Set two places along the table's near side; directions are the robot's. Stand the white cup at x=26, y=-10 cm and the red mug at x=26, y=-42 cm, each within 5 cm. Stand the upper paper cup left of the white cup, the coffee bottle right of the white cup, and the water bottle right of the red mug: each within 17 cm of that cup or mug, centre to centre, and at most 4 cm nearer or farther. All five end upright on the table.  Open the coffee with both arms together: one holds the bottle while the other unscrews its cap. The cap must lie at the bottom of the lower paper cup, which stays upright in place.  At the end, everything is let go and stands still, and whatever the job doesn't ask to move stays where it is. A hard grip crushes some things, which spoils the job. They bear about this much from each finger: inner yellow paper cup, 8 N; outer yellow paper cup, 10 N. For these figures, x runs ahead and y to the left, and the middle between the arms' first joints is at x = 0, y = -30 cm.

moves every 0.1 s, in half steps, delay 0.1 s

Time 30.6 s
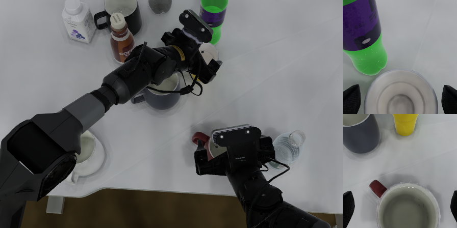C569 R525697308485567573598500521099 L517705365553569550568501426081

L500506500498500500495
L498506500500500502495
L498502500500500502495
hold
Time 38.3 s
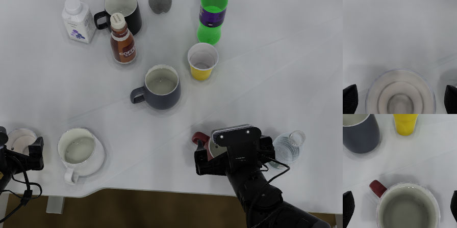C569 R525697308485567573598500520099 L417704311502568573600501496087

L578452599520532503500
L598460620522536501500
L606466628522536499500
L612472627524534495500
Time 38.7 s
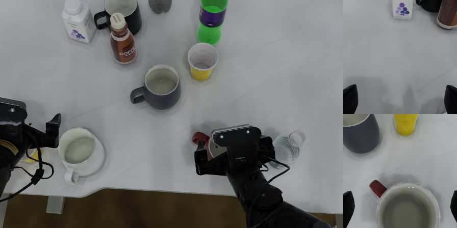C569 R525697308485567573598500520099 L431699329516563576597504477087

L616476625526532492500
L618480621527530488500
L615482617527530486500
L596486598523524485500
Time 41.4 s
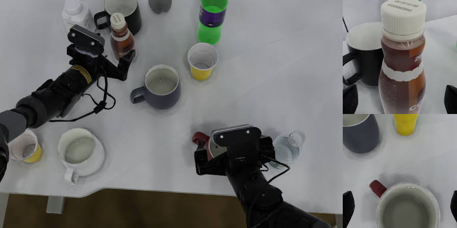C569 R525697308485567573598500520099 L466708372542544579588502452087

L518536533
L513528523
L511522519
L507516512
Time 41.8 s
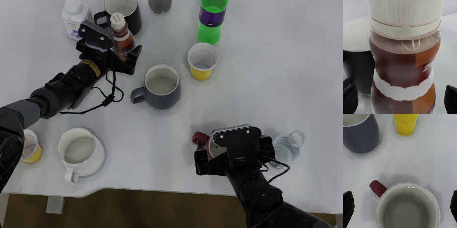C569 R525697308485567573598500520099 L468712377542544579588502452087

L504512504
L502510500
L500510500
L500510500
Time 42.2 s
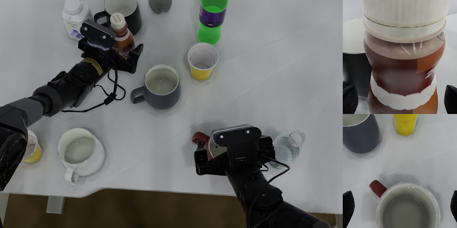C569 R525697308485567573598500520099 L469712378542544579588502452087

L500510498
L500506498
hold
hold
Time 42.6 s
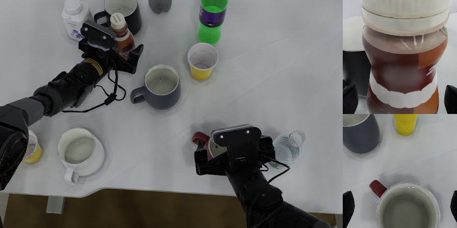C569 R525697308485567573598500520099 L469713378542544579588502452087

L500502500498500500460
L500502500498500500460
L500502500500500500460
L498502500500500500460
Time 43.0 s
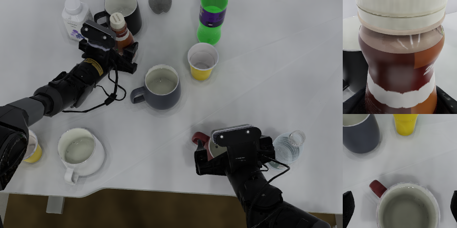C569 R525697308485567573598500520099 L469713378542544579588502452057

L498502500500500500460
L500502500500500500460
L496482496500498500490
L494462492
L490432469500494500490
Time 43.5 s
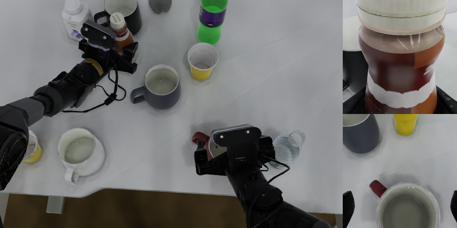C569 R525697308485567573598500520099 L468713378542545579588502452057

L489400449500490500490
L501378422508494500490
L510368405512498499490
L523386386514508501490
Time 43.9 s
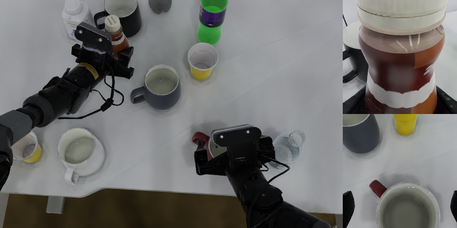C569 R525697308485567573598500520099 L467701366538548579590503456057

L528408374514512503490
L538438367514518505490
L542462365514520507490
L546482367515522509490
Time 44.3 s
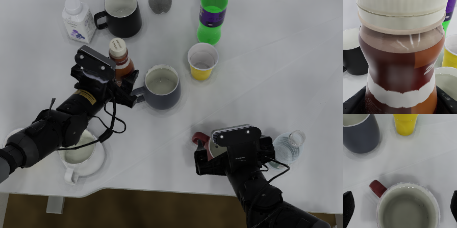C569 R525697308485567573598500520099 L473693346543548577585507448057

L546490373519520511490
R502494502497514514460 L545498379521516513490
R506486504492528529460 L543504385523512513490
R498468502483548545464 L538512395523504513490
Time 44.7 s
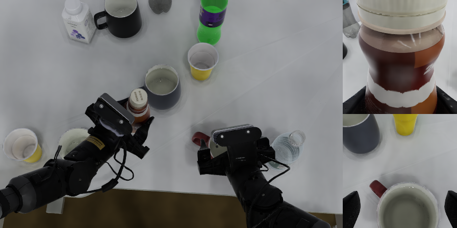C569 R525696308485567572598503518077 L482697323550549572576516437057

R492454498475562556483 L534516406523496513490
R463442478462566560494 L525520424525486512490
R437440458452564561500 L518526439525480512490
R418442439442558562500 L508522461523478509490
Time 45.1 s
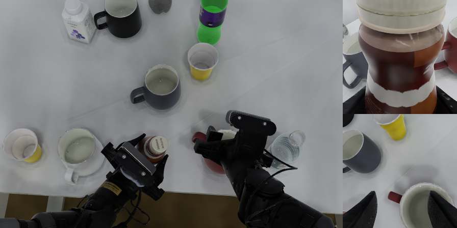C569 R520685307486574566591536479051 L489704304545545577573531439057

R413452429436554562500 L505516476520478505490
R415460425431552556500 L503508492516484497490
R415466425429548550500 L504508500512490493490
R430480438436538538500 L502498506508494494490
